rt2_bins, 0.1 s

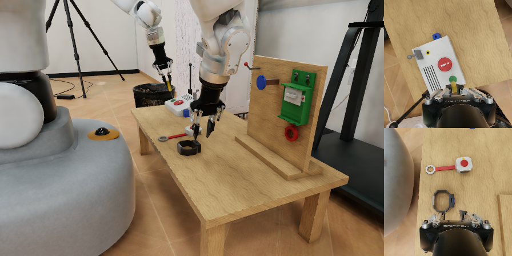R 448 -152 282, 1 35 -94, 100 -2 0, 34. L 516 336 327, 25 -3 -97, -92 32 -24, 13. Camera 162 -740 559, 37 85 -36, 92 -40 0

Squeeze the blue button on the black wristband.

0 128 128 128 128 128 128 168 127 127 133 128 128 128 255
